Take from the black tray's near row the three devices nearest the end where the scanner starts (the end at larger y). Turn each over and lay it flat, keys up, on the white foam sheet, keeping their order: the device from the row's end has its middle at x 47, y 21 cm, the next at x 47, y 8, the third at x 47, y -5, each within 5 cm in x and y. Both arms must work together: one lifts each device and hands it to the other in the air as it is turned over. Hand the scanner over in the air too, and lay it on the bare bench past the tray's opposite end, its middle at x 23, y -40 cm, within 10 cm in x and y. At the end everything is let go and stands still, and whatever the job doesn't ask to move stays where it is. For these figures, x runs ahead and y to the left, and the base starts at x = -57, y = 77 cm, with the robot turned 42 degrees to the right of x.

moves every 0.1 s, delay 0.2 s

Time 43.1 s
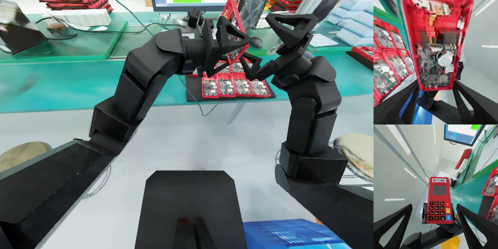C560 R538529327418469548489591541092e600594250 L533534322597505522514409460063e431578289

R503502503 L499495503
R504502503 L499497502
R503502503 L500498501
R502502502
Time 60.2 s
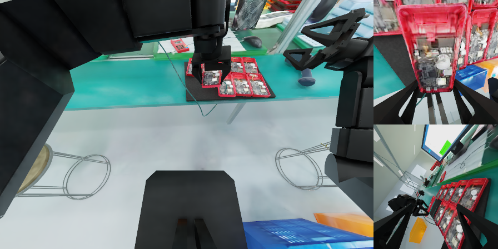C560 R582539347417504555534583545092e623574250 L522562327527596502594474480063e440513313

L504480496505501479490
L504480495505500479490
L503479496505499480490
R491500495500499503500 L503479495505500480490
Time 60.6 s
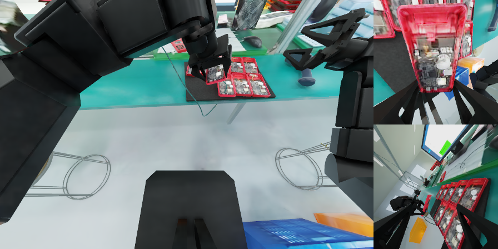C560 R582540347417504555534583545092e623574250 L525556327553585509584450478063e431528311

R481500491499499506500 L502479496506500480490
R470500485499498508500 L501481496505500481490e491540487
R465501481499497509500 L500483497504499484490e494536487
R467499481500497508500 L501485496503500486490
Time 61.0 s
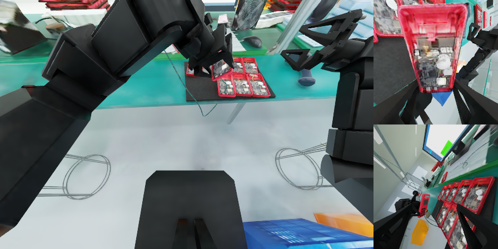C560 R577539345417500556529585543092e621577250 L528549326573566515568431473063e427543307

R467499481500497508500 L501483497505500486490
R467499480500497509500e476524495 L501483497505499486490
R468499481500497508500e474524496 L501485496504499487490
R467497482500497509500 L501484497504499486490
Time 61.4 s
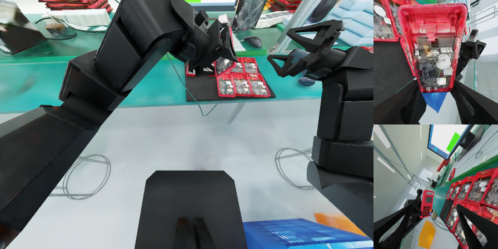C560 R564539338416491553518588543092e614585247 L529545325584551518554421471063e426555303

R468496482499498508500 L503481496505500484490
R472498484499497507500 L502485495504500486490
R472496485499496508500e476516500 L502485496504500487490
R474495488498497508500e474515502 L502484497504500487490
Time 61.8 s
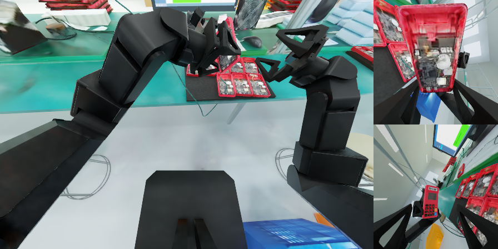C560 R553537333417481552507590544092e605593247 L530541324592534521539414468063e427564298

R476493488500497508500 L501485497504500488490
R484496491500498504500 L500489497503500492490
R489497496499498503500 L499489498502499493490
R490495497499498504500 L500486498503499492490
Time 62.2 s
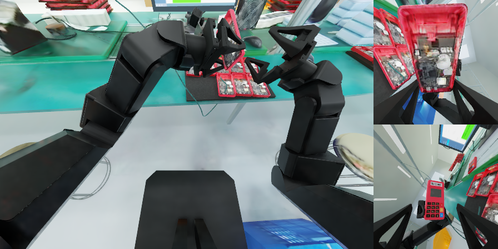C560 R545534330418474551498590543092e596597247 L532538324596520521527410464063e429572293

R490492497499498504500e484506507 L500488497503500492490
R491492496499498503500e484505507 L499491497502500494490
R494488498501499504500 L498491499502499495490
R497488499502499503500 L499490498503500494490
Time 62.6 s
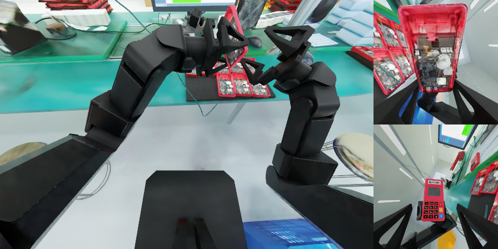C560 R541534329418472550493592539092e593599248 L533536323597512522519409463063e430575291

R496489500501499503500 L499490498502500494490
R496490499501499503500 L498492499501499495490
R497492498 L498492500502499497490
R498495498e493501504 L497494500
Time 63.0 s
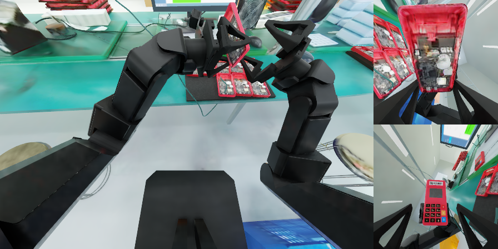C560 R540531329419469550490591540092e589600250 L533534323597505522514409461063e431577290

R499496499e494501503 L497494500
R500495500 L497494499
R501496500 L497494500e503502499
R501496500 L498495499e503502499
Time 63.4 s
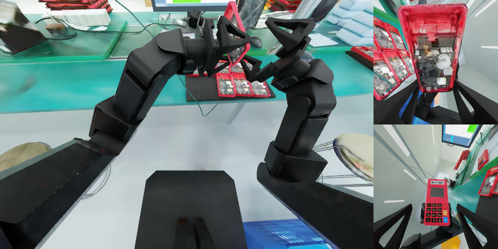C560 R539531328419468549488591540092e587600251 L533534323597505523514409461063e431578289

R501498500 L500497498
L500500498
hold
hold
